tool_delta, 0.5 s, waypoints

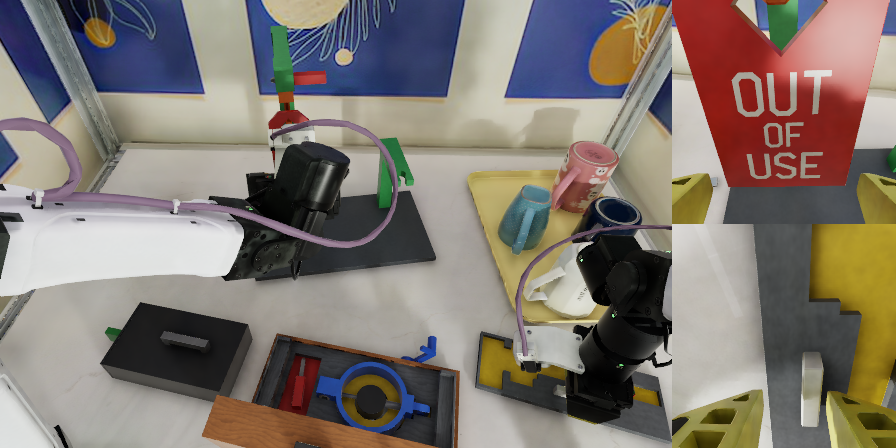R 316 574 236, 0 100 -3, 31 3 95, 30. L -69 408 501, -12 31 94, 99 2 12, 74. Camera 606, -1 71 70, 100 1 0

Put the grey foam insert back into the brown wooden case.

R502508506497501500499 L512499471501503496501
